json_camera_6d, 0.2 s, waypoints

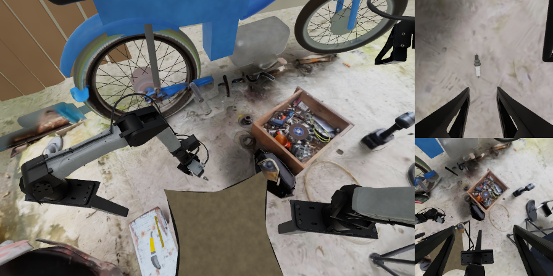R 407 -160 384, 11 4 99, 99 9 -11, 98. L -69 172 995, 34 62 71, -58 73 -36, 48. Camera 1032, -4 -49 -87
{"right": {"position": [0.407, -0.160, 0.384], "rotation": [0.092, -0.995, 0.028, 0.990, 0.089, -0.112], "gripper": 0.098}, "left": {"position": [-0.069, 0.172, 0.995], "rotation": [0.738, 0.293, -0.607, -0.584, 0.728, -0.358], "gripper": 0.048}}

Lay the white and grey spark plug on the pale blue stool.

{"right": {"position": [0.407, -0.160, 0.384], "rotation": [0.092, -0.995, 0.027, 0.990, 0.089, -0.112], "gripper": 0.098}, "left": {"position": [-0.023, 0.183, 0.999], "rotation": [0.787, 0.285, -0.547, -0.527, 0.772, -0.357], "gripper": 0.049}}
